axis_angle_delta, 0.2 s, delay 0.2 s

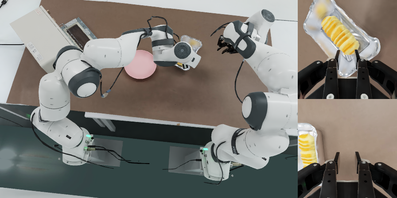R 546 -368 140, 10 24 -97, -38 -89 -26, 30. L 491 -156 110, 43 -13 -89, -86 -34 -37, 32. Camera -145 -10 1166, 32 2 -95, 10 -99 1

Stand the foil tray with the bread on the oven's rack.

right gripper: 3.0
left position: -3.0 2.2 -0.1; rotation: 0.36 -0.29 -0.89 23.1; gripper: 3.1
